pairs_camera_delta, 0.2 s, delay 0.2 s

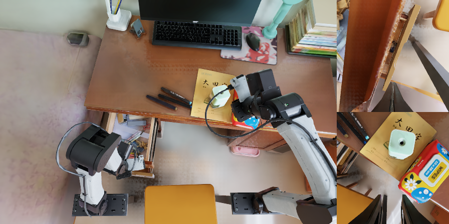R 240 -22 753, -14 -5 99, 89 -45 10, 26. L -204 265 1040, 2 26 96, 22 94 -26, 0. Camera 921, 0 -35 -94

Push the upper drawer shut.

R: position x=+55 y=+30 z=-31 rotation rx=-0.5 ry=+2.3 rz=+15.2 grip=-1 | L: position x=+2 y=-43 z=+22 rotation rx=+9.3 ry=+0.5 rz=-0.8
